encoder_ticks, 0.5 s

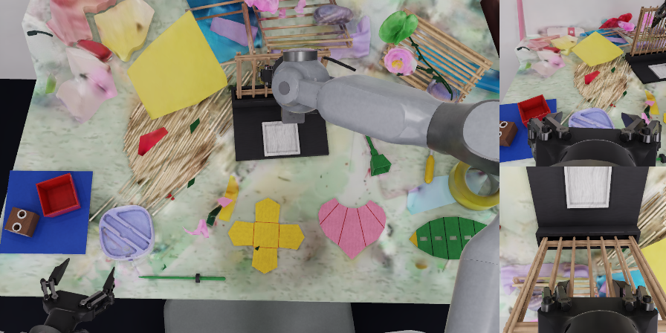R joints 34 66 -94 78 -31 12 -47, 676 -92 165, 51 -1 -86, 4 100 1, 63. L joints 118 -69 -71 -137 -23 33 32, 289 321 218, 77 -24 -59, -29 -96 1, 89. Camera 124 37 1326, 28 -3 -96, -11 -99 0
2440,2804,982,2930,1693,2185,1514,63,3387,1262,1240,494,1786,2423,2415,89

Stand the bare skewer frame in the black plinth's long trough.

2426,2809,977,2923,1686,2175,1521,50,3387,1262,1240,494,1786,2423,2415,89
